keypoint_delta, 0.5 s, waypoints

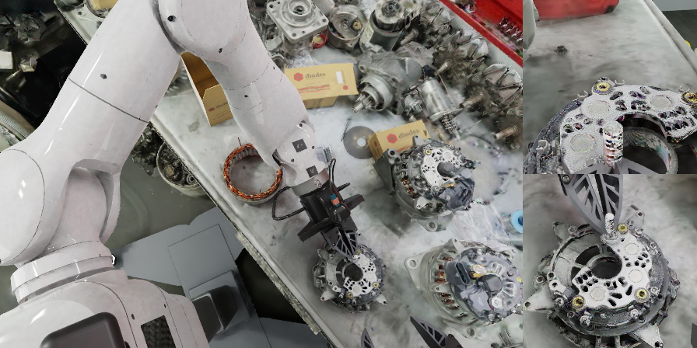R 213 591 -98, -15 76 63, 97 0 23, 79. L 180 692 35, 50 40 -77, -83 -1 -55, 8. Camera 762, 0 96 28, 100 0 0

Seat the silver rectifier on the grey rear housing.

R500500500496500499505500501 L501501500488500492513500509
